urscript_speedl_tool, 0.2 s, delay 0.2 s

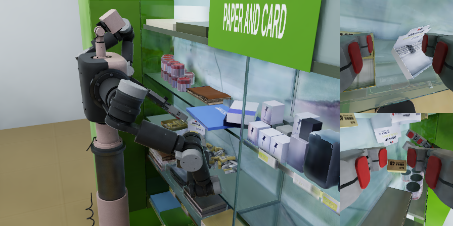R 119 655 1451, 7 -13 99, -98 -18 4, 40. L 77 650 1690, 80 60 -1, 19 -27 -94, 106. Camera 744, 0 34 94, 100 0 0

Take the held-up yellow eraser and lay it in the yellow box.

speedl(in_tool([0.000, 0.000, 0.000, 0.00, 0.00, 0.00]), a=5) # right
rq_move(161) # right
speedl(in_tool([0.001, 0.001, 0.000, -0.02, 0.00, -0.01]), a=5) # left
rq_move(0) # left
